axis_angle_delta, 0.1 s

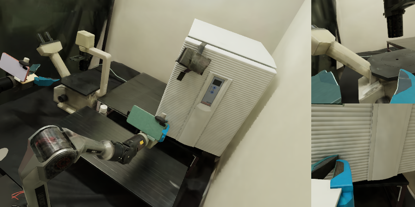R 510 -422 271, 97 -23 -4, -23 -97 -1, 0. L 507 238 228, 100 -8 4, -7 -99 -14, 143. Camera -241 -538 822, 83 21 -52, 40 -87 28

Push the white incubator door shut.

right position: 0.5 0.2 0.1; rotation: -0.62 -0.56 0.56 0.6
left position: 0.0 0.0 0.0
